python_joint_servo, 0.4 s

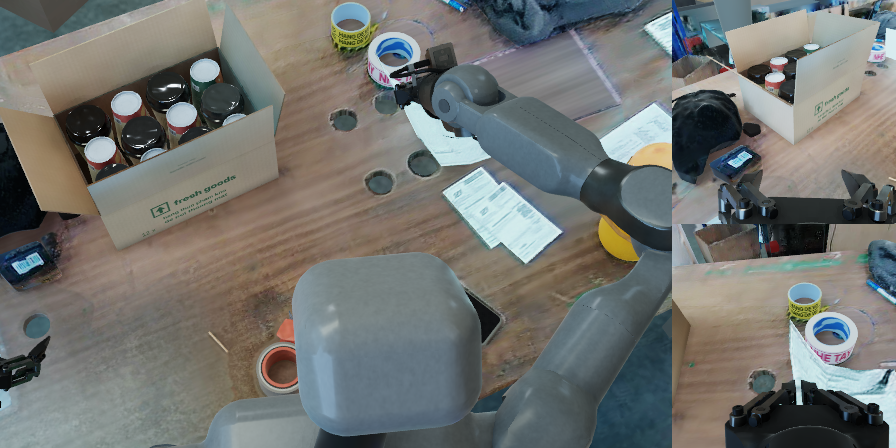R joints 41 46 -85 80 120 -31 20, 735 -184 176, 63 21 -75, 28 -96 -4, 8. L joints 134 -48 -113 -123 -52 34 49, 298 454 241, 76 -30 -58, -38 -93 -1, 89. Camera -215 30 1461, 47 -5 -88, -10 -99 0
right.servo_j([0.719, 0.811, -1.483, 1.388, 2.087, -0.542, 0.350])
right.gripper.move(0.008)
left.servo_j([2.342, -0.840, -1.972, -2.138, -0.899, 0.601, 0.851])
left.gripper.move(0.089)

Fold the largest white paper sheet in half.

right.servo_j([0.698, 0.751, -1.550, 1.098, 2.090, -0.607, -0.135])
right.gripper.move(0.000)
